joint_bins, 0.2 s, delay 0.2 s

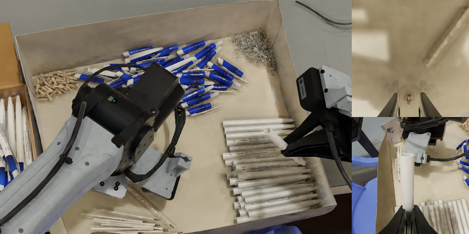R joints -2 90 64 -68 -58 -77, 260 -199 173, 0 85 -53, 96 -15 -25, 8. L joints -47 136 109 -68 -11 70, 320 37 16, 9 19 -98, -89 46 1, 21. Camera 122 -28 856, 29 -6 -96, -20 -98 0

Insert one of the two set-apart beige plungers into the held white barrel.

128 128 128 128 128 128 0 129 130 131 125 134 49 56
